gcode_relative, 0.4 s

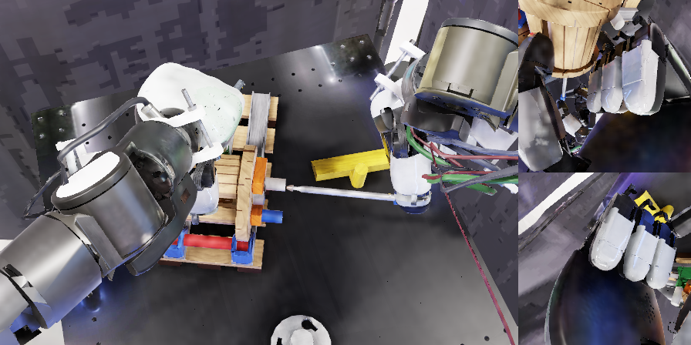R 412 -166 108, -36 38 -85, -81 33 49, 11, tips 33 88 68, 33 51 73, 25 75 6, 39 75 -6, 52 74 -22. L 496 37 128, -7 -25 -97, 93 -37 2, 45, tips 22 -104 71, 21 -32 73, 23 -72 9, 39 -70 -3, 56 -67 -12. Camera 171 74 698, 47 -14 -87, -29 -96 0

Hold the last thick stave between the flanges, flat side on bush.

T1 G91 G1 X0.0 Y0.0 Z0.0 A0.0 B0.0 C0.0 S0.0
T2 G91 G1 X-0.2 Y-0.1 Z-10.0 A0.0 B0.0 C0.0 S0.0
